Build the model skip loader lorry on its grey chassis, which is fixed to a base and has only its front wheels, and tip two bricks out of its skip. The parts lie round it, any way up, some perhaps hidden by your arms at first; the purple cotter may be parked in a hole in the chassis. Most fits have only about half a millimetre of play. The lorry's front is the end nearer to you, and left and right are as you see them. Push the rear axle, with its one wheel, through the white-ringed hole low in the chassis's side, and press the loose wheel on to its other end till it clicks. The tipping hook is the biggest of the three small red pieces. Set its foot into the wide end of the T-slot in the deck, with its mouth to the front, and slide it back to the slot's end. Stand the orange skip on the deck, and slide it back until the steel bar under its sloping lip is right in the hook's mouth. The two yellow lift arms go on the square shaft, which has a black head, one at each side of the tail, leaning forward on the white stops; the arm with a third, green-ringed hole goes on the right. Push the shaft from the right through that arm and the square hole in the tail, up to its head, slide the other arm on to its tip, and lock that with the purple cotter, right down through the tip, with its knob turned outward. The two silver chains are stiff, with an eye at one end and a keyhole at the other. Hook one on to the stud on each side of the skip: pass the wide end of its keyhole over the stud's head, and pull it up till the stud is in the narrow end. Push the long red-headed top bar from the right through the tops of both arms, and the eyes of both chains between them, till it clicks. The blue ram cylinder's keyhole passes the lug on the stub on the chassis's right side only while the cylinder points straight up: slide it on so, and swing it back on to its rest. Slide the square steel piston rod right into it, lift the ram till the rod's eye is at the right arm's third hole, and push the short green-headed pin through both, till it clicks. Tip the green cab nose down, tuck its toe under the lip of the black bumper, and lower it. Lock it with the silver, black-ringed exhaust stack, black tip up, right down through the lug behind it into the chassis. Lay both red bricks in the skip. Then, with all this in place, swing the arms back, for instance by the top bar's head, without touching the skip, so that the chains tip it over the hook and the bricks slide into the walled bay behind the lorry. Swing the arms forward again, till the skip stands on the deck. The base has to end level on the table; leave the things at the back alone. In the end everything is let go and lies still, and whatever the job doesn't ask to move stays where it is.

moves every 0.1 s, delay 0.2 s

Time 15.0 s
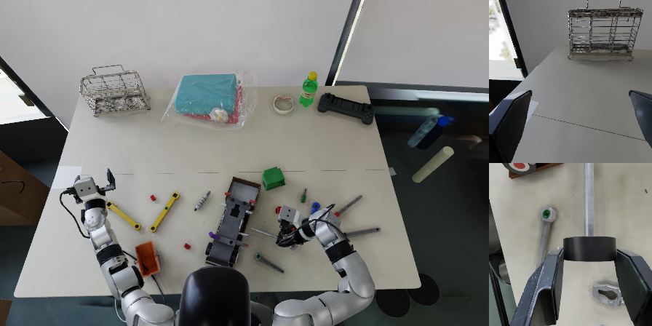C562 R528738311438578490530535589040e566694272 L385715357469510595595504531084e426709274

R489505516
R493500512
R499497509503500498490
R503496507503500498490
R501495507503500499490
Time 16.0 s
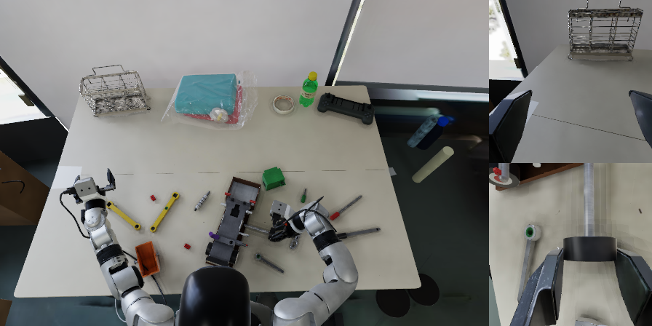C562 R524743315438577486528539588040e560698279 L385715357469510595595504531084e426709274

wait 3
R499500500
R498500500
R495500501
R493500502
R493500501
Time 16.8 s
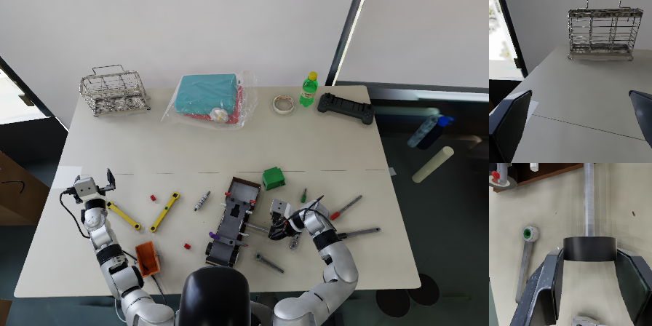C562 R524742316438578487529538588040e560698279 L385715357469510595595504531084e426709274

R493500501
R491500501
R491500501
R492500501e498497504
R492500501501497502490e499497503
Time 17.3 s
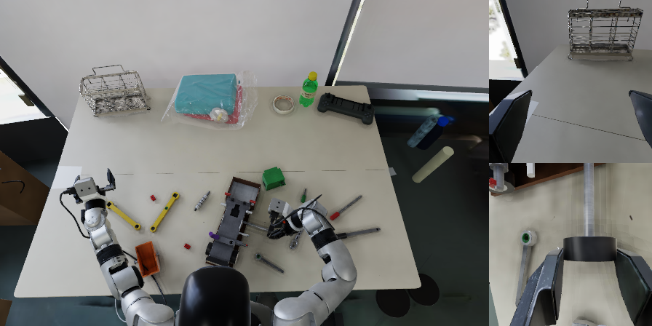C562 R523742317439578488531538587040e560698280 L385715357469510595595504531084e426709274

R491499500500498503490
R491499500500498503490
R491499499500498503490
R491499499501498503490
R491499500501498503490
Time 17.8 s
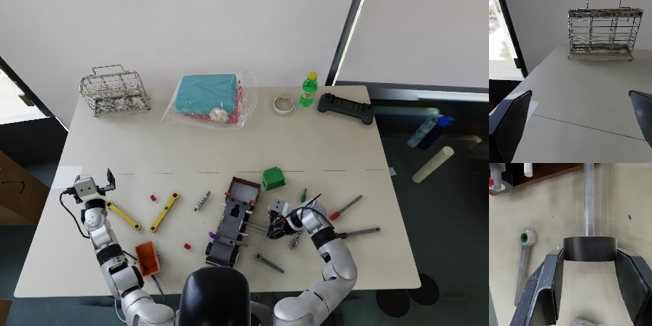C562 R523743317440579487531538587040e560697281 L385715357469510595595504531084e426709274

R491499500501498503490
R492498500501498503490
R492499500500498503490
R492499500500498503490
R492499500501498503490
R492498500501498502490
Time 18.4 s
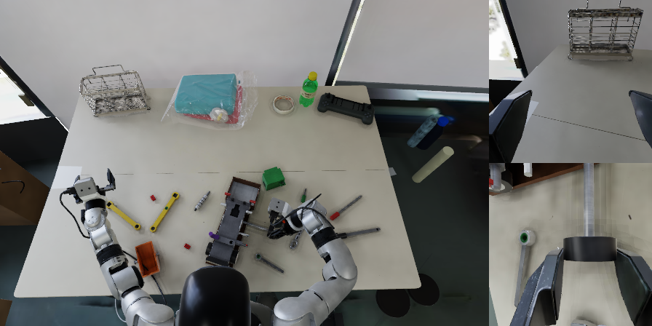C562 R523743317440579487531538587040e560697281 L385715357469510595595504531084e426709274

R492498500501498502490
R495499499
R498499499500499501490
R500499499
R503500499500500500490
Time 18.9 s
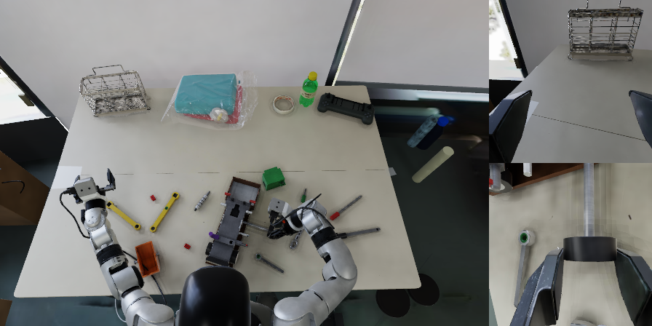C562 R523743317440579488531537587040e560697281 L385715357469510595595504531084e426709274

R503500499
R502500499
R502500498
R502500498
R502501498
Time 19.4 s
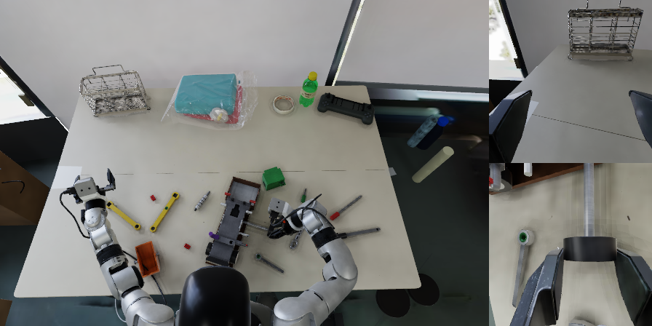C562 R523743317440579488530536588040e560697280 L385715357469510595595504531084e426709274

R502501498
R502501499
hold
hold
hold
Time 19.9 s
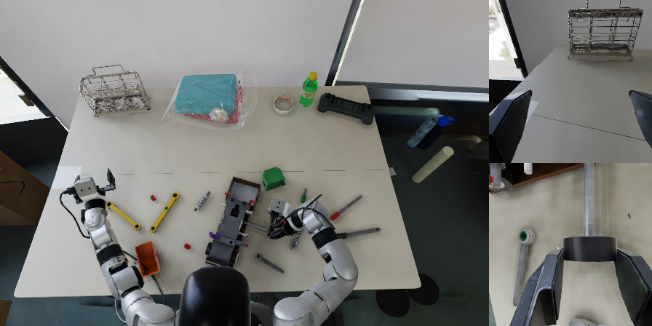C562 R523743317440579488530537588040e560697280 L385715357469510595595504531084e426709274

hold
R500499497500498500490
R501498495501497501490
R499499496501497501490
R496499499
R495498502
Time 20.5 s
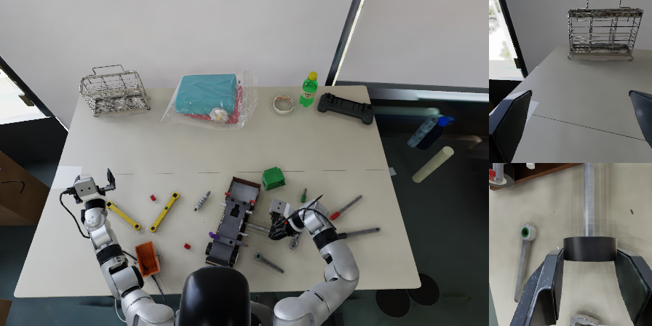C562 R524743316440579487529537588040e561696280 L385715357469510595595504531084e426709274

R496499501
R497499501
R498499501
R498499501
R498499501
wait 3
R498500501
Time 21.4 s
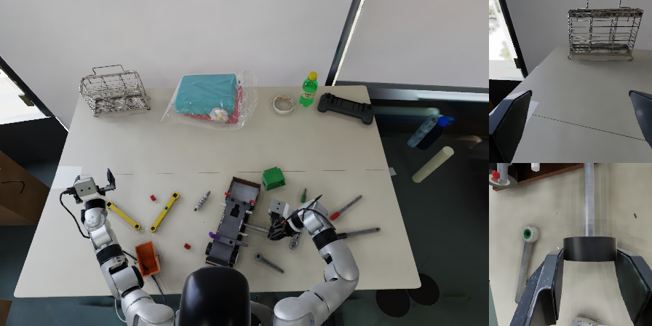C562 R523742316439578486528537589040e561697280 L385715357469510595595504531084e426709274

R498499501
R498499501
hold
hold
R500500501
R500500502
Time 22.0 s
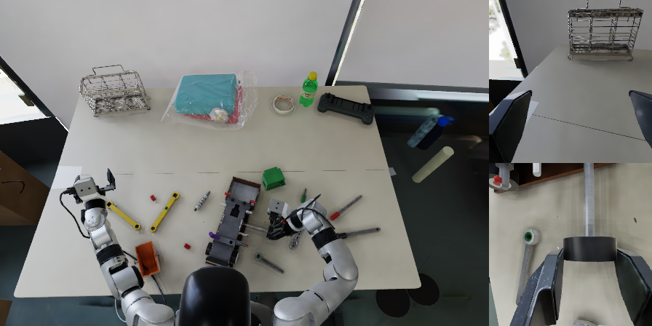C562 R522742316439578486528537589040e560697280 L385715357469510595595504531084e426709274

R500501502
R500502500
R500503499
R500502498
R499501498e502494500
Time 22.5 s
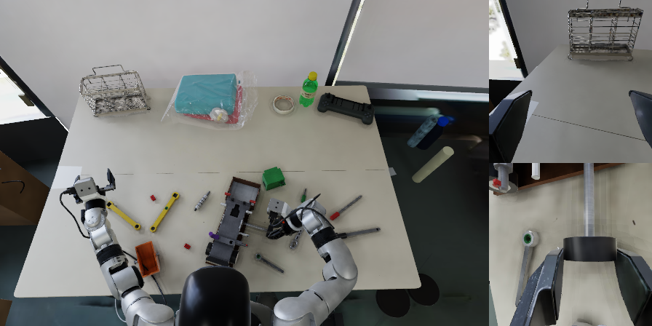C562 R522742317439578487528537589040e560696281 L385715357469510595595504531084e426709274

R499499498e502493501
R500498499
R499500500
R498500501
R497501501
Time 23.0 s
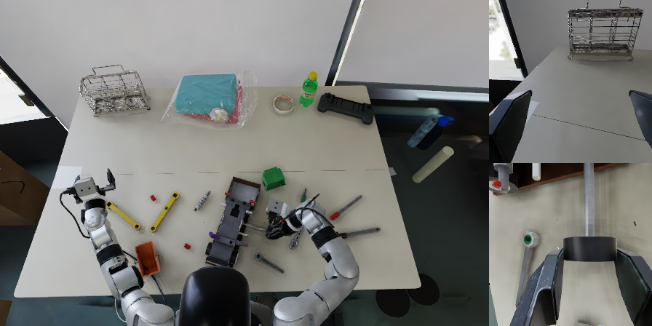C562 R522742316440579487528536589040e560695281 L385715357469510595595504531084e426709274

R496501501
R497500501
hold
hold
hold
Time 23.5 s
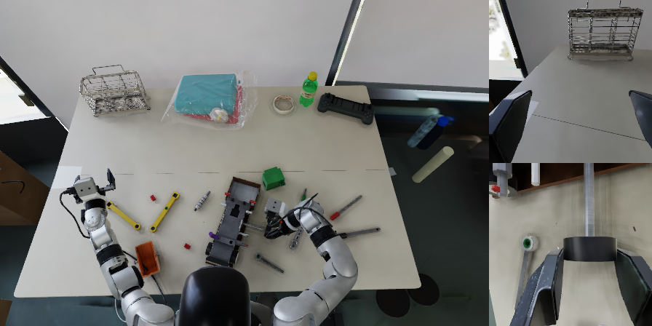C562 R521742317439578487528536589040e560695282 L385715357469510595595504531084e426709274

R494500502
R489500504
R485500505
R485500505
R485500505
R485500505
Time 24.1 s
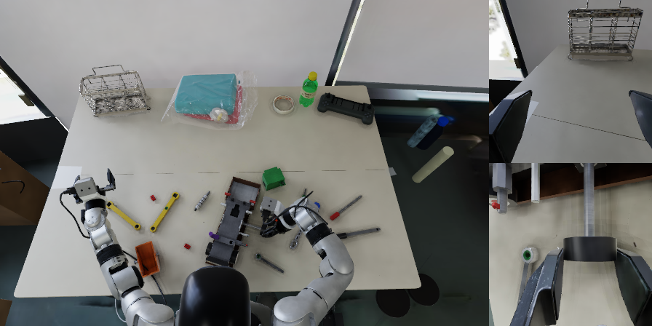C562 R516742318439578487528537589040e557696284 L385715357469510595595504531084e426709274

R485500505
R485500505
R485500505
R486500505
R490500503501500501490
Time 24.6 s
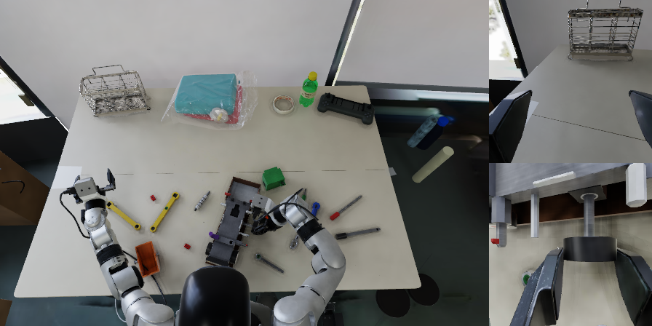C562 R510742320439578487528537589040e553697287 L385715357469510595595504531084e426709274

R491500503
R492500503
R491500503
R492499503
R494499502
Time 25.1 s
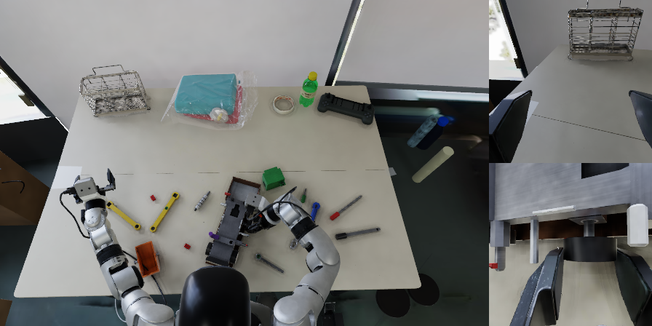C562 R505743322439578487528536589040e551698289 L385715357469510595595504531084e426709274

R494500502
R493500502
R493499503
R494500502
R495500502
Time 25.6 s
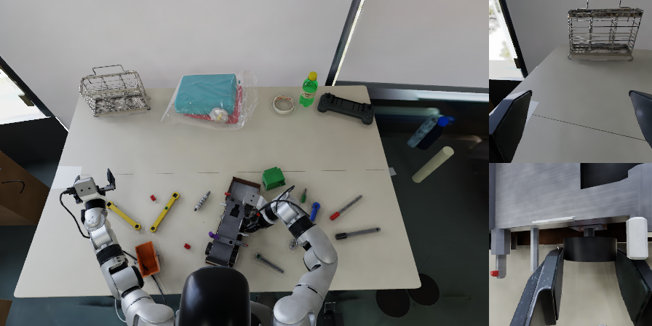C562 R504742322439578487528538588040e549698289 L385715357469510595595504531084e426709274

R498499501
hold
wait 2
R498499501500500499490
hold
hold
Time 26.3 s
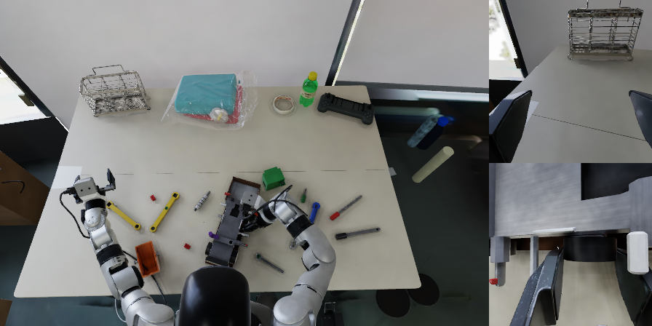C562 R502742322439578487528537589040e548698290 L385715357469510595595504531084e426709274

hold
hold
L500504493497500499500
L500509486493501498500
L499515473488501496500
L498518465485502494500
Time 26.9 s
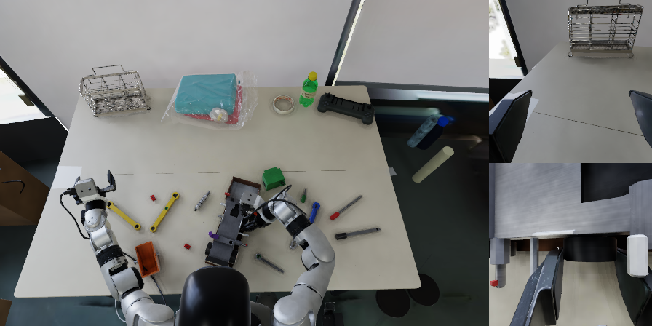C562 R502742323439578487529537589040e548698290 L386717355469513594595505530084e425709272

L499522456481502493476
L499524452479502492476
L500526450478503491487
L499527449478503491500
L499526452479502491500
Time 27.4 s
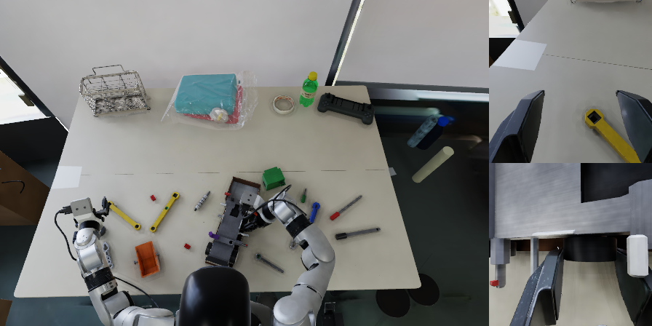C562 R502742323439578487529537589040e548698290 L385729337474542587596505527061e421712258

L498524454481501492500
L498518463485500494500
L497514470488500495500
L497506483494500497500
L496502491497499498500
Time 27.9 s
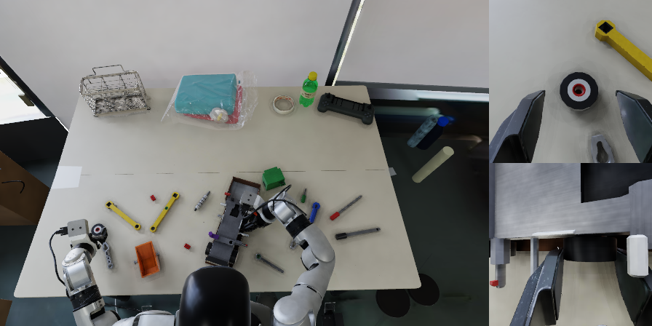C562 R502742323439578487529537589040e548698290 L386740317483568571598502522061e417709248

L496500495
L495500496
L495500496
L495500496
L496499497
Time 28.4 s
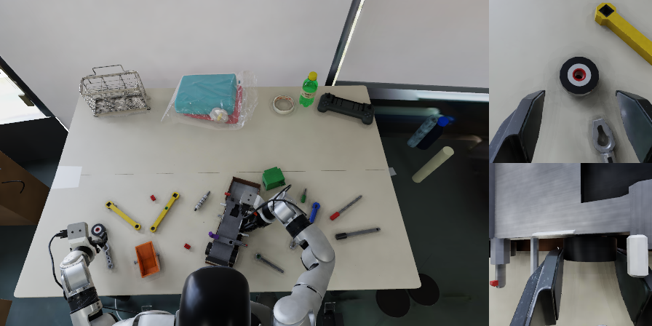C562 R502742323439578487529537589040e548698290 L386741315485571568598501521061e416708247

L498499498
L499500498
hold
hold
hold
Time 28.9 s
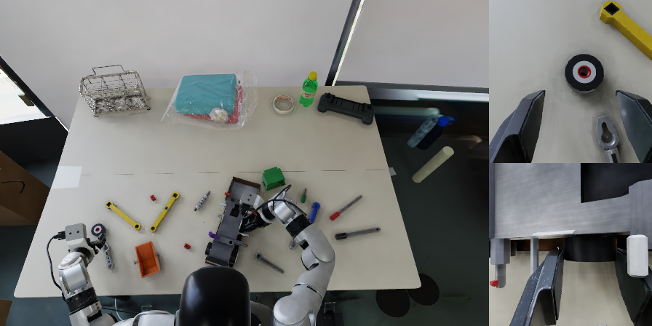C562 R502742323439578487529537589040e548698290 L385741314484571568597500523061e416708247

hold
L500504506
L500508511501500500500
L499511513
L499512509
L499510507500500501500
L499508504
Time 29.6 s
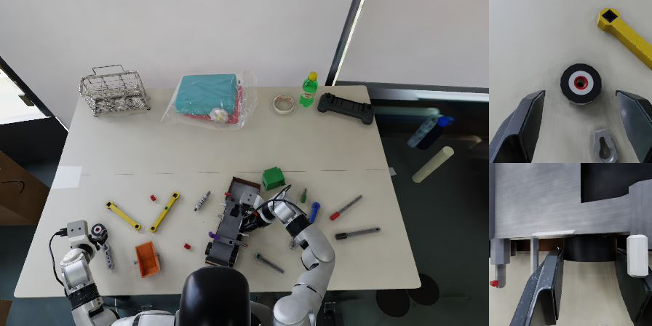C562 R502742323439578487529537588040e548698290 L385743317485570570597498522061e416708249

L499507504
L499507506
L499508506
L499508506
L500506504
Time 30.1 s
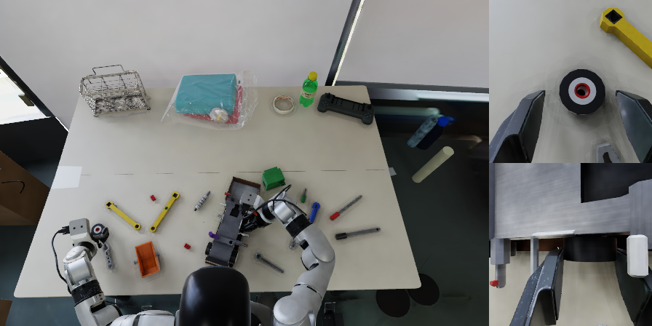C562 R502742323439578487529537588040e548698290 L385745320485570570597499523061e417709251

L501504502499500500460
L501503501499501500460
L501503501500501500460
L501503501500501500461
L501503500499500501461
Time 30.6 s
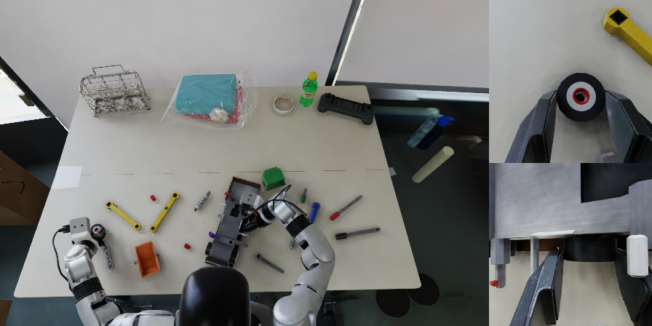C562 R502742323439578487529537588040e548698290 L384746321484570570597499523040e417709253

L501503500499500500461
L502502500
L502502499
L501502499
L501502499
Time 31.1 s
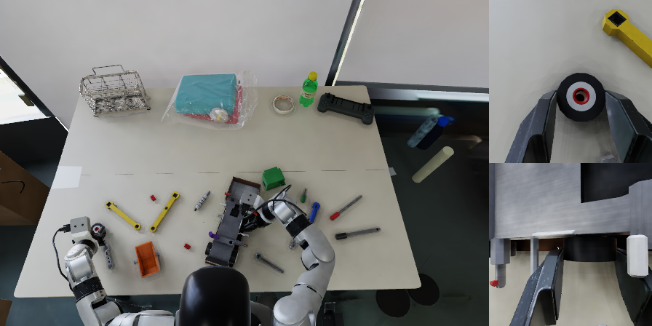C562 R502742323439578487529537588040e548698290 L384746321484570570597499523040e417709253

L501502499
L501502499
L501502499
L501502499
L501502499
L501502499
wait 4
L501490500499500501490
L501478500
L501468505491498510490
L498458514486497520490
L498457516479498533490
L495465510473497542490
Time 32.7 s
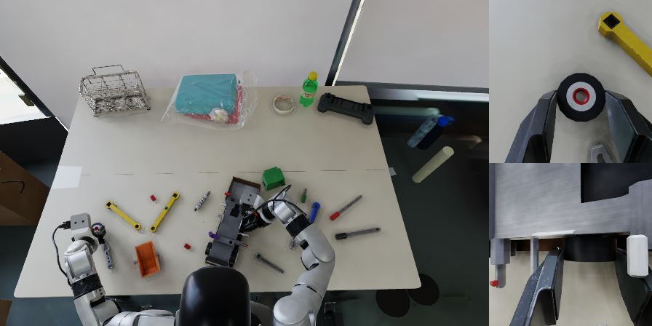C562 R502742323439578487529537588040e548698290 L386741322480574564597505523040e416706256

L493467508473499549490
L490465507476501551490
L492464509481505550490
L496461513485507547490
L504455520489511550490
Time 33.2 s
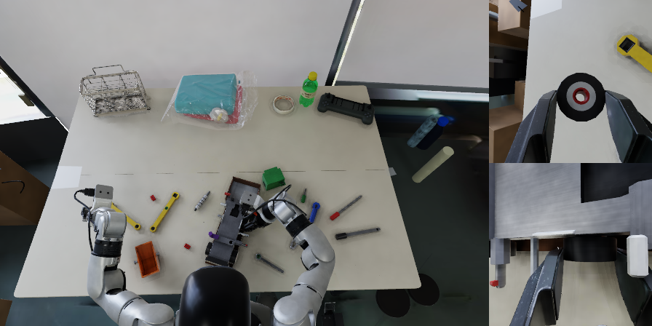C562 R502742323439578487529537588040e548698290 L386726328437568537575566508040e419697274

L512454524490514551490
L517457524491517552490
L520456526493518553490
L529457528497521552490
L537454531500524553490
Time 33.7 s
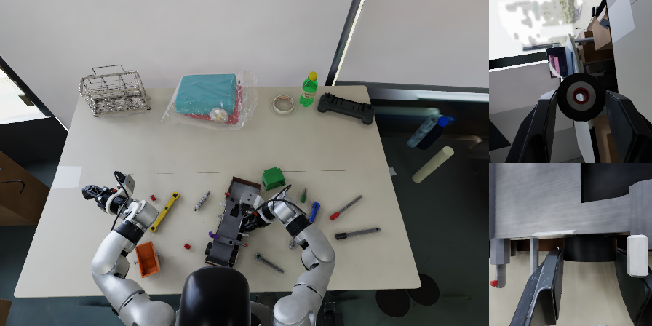C562 R502742323439578487529537588040e548698290 L390708338413517546509598481040e423689282

L545457529502527552490
L553462528502529551490
L558470524503530549490
L562475521503531549490
L565484515503533548490
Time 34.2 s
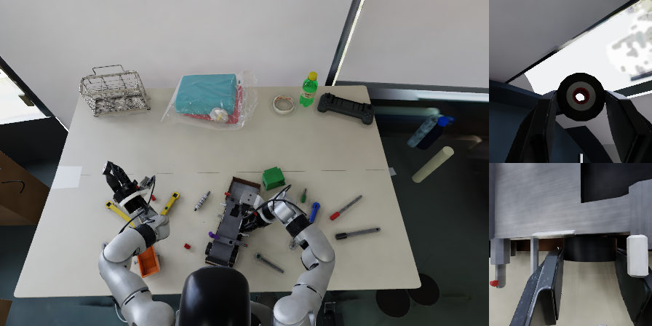C562 R502742323439578487529537588040e548698290 L408695351446464576433573487040e427689286

L567491511503534548490
L567503504503534547490
L567509500503534547490
L563517494502534546490
L559525490500534546490
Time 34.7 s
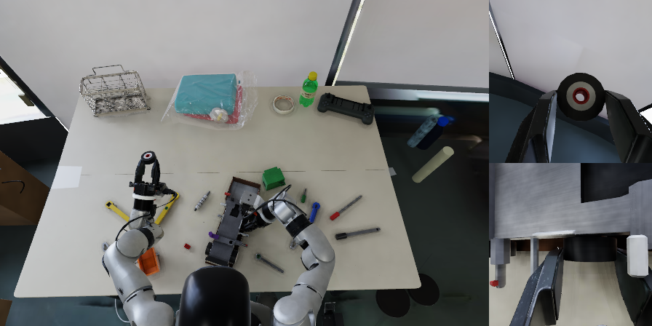C562 R502742323439578487529537588040e548698290 L437694357521452585406514531039e430689288

L551533485500534547490
L546539482500534547490
L537545478499533548490
L530550476498531548490
L521553476497528547490
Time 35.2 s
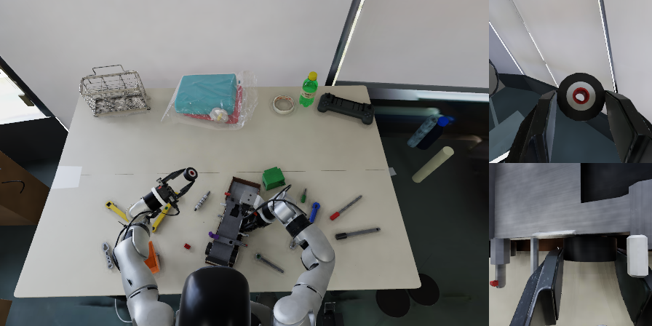C562 R502742323439578487529537588040e548698290 L464710350583492555446463575039e435692290

L516554477497526545490
L507546482498520537490
L502539487500515531490
L499530491501510524490
L500525492501509520490
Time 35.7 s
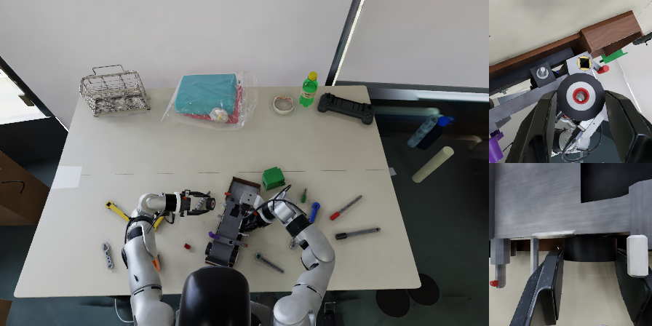C562 R502742323439578487529537588040e548698290 L475734337586549514509457590039e439695292

L503512497502505512490
L504502503503501507490
L501496507503498504490
L497495509503498503490
L497495509503499502490
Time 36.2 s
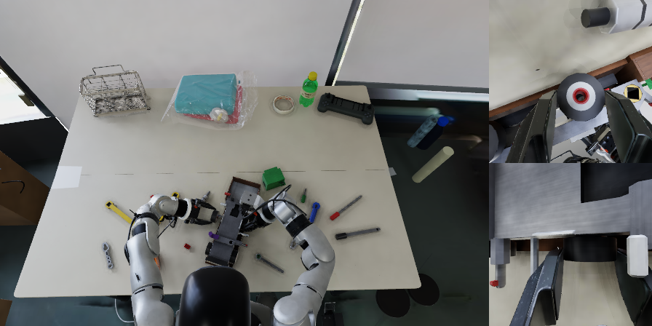C562 R502742323439578487529537588040e548698290 L478744331576565504528462588039e441692293

L498494510504499501490
L498493511504498501490
L498492511504498501490
L498493509503498501490
L497497506
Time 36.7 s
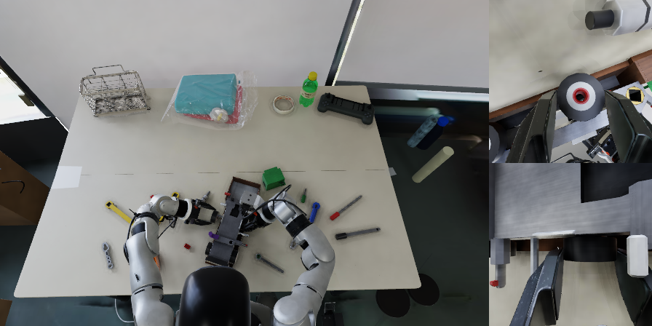C562 R502742323439578487529537588040e548698290 L478744332575566504528462588039e441692293

L497499504
L498499502
hold
hold
hold
